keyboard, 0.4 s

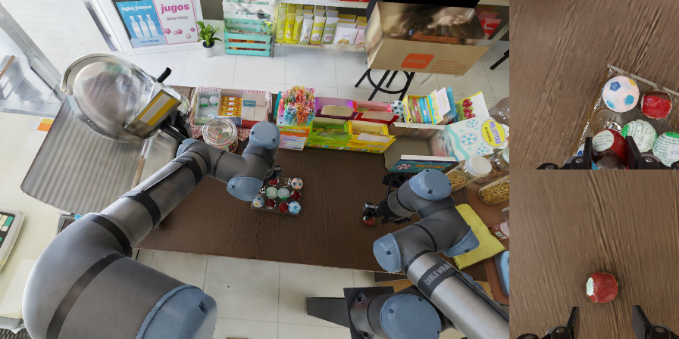R 421 872 234, 0 100 0, 96 0 -26, 51. L 32 856 356, -1 100 -1, 96 1 26, 33. Camera 939, 1 90 43, 100 -2 0

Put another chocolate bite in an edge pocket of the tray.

R> a1 w1 L> f1 x15
